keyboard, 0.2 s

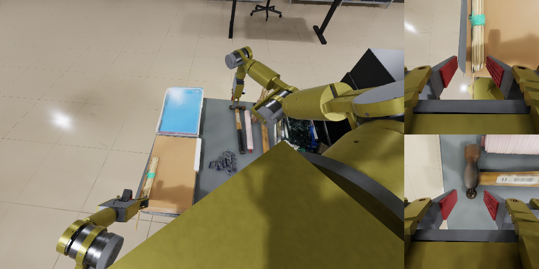R 192 763 782, 0 99 15, -2 15 -99, 50. L -259 722 199, 2 88 47, 100 2 -8, 53. Base. Head -35 54. Camera 823, 0 81 58, 100 0 0

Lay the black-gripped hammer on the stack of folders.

L> a101 r23 w52 i5 q3 j8 B 0 0 0.1
